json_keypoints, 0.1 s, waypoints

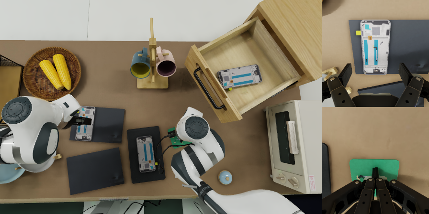R 483 -91 16, -1 1 -100, 29 -96 -1, 1. L 531 361 99, -1 0 -100, -9 -100 0, 88. Camera 468 28 873, 16 -4 -99, -2 -100 3
{"right": {"points": [484.3, -92.7, 135.7, 480.1, -81.2, 15.9, 486.3, -101.7, 15.6]}, "left": {"points": [532.0, 361.2, 219.4, 526.5, 307.7, 99.4, 535.9, 414.9, 99.4]}}

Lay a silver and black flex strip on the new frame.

{"right": {"points": [482.1, -90.3, 167.9, 478.9, -80.6, 47.9, 484.5, -99.8, 47.9]}, "left": {"points": [531.4, 361.3, 219.0, 527.1, 307.2, 99.2, 535.7, 414.5, 98.8]}}
